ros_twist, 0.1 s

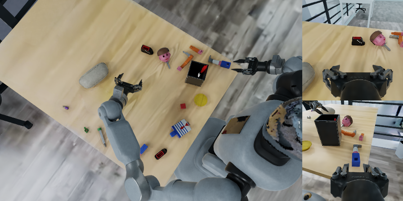R 181 -397 37, 79 23 -57, 28 -96 0, 43. L 590 -39 54, 22 -78 -59, -96 -27 0, 102. Camera 251 250 1356, 14 -18 -97, -82 -57 -1

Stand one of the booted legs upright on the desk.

right_twist: {linear: {x: 0.031, y: 0.009, z: -0.029}, angular: {x: 0.00, y: 0.00, z: 0.00}}
right_gripper: {position: 0.042}
left_twist: {linear: {x: 0.000, y: 0.000, z: 0.000}, angular: {x: 0.00, y: 0.00, z: 0.00}}
left_gripper: {position: 0.102}
